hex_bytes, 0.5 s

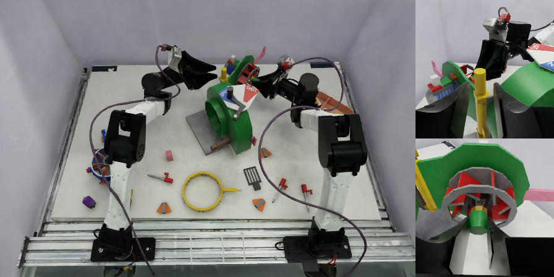R 160 798 708, -79 -3 61, 62 0 79, 22. L -2 707 672, 94 -33 10, 11 1 -99, 31. Camera 971, -2 86 51, 100 2 0

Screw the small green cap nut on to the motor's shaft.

80181C82E800800800FFF8008008008008008009DD
